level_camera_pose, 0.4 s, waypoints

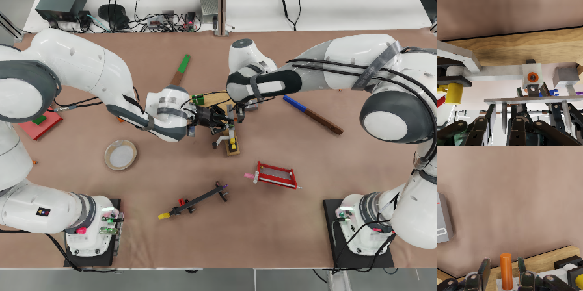R 83 869 460, 4 96 -27, 4 -27 -96, 35. L 41 828 414, 86 51 2, -3 2 100, 20. Camera 934, -1 94 35, 100 1 0
R521717365504596473504473404035 L510707353586551502497502600020

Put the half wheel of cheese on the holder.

R521704368503596473505473404036 L498700353586551502496502600020
